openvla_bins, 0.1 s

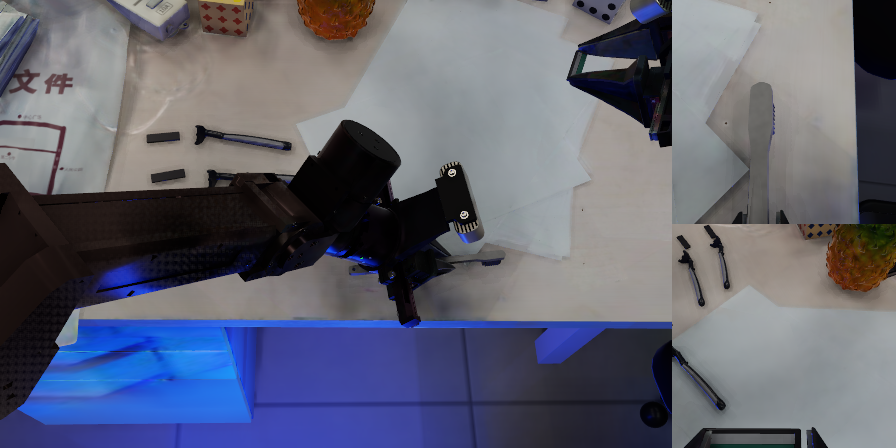R 233 -143 635, -79 -6 61, 39 -81 43, 37. L 112 39 723, 74 24 62, 13 86 -49, 10. Camera 697, 5 -44 -89

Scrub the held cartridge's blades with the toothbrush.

122 131 129 128 127 124 0 114 119 123 128 130 133 0
